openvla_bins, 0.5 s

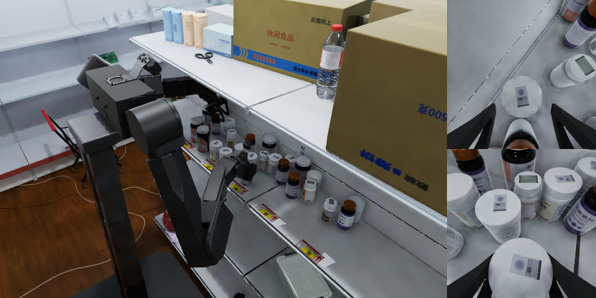R 97 81 1311, 45 12 89, 83 32 -46, 53. L 7 -153 1585, 59 76 26, -33 52 -79, 65. Camera 870, 0 -83 -56

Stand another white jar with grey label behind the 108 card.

128 126 127 129 128 127 199 135 134 130 128 129 129 167
